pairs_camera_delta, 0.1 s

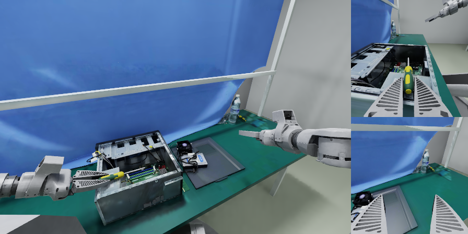R 370 74 666, -2 2 100, 100 1 2, 119. L -283 248 567, 77 19 61, 51 39 -77, 26. Base. Camera 655, 0 -89 -45

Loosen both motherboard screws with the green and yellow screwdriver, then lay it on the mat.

R: position x=+0 y=+0 z=+0 grip=-1 | L: position x=+0 y=+0 z=+1 rotation rx=+0.2 ry=+0.1 rz=+0.0 grip=-26 | base forward=+0 left=+0 turn_left=+0.0
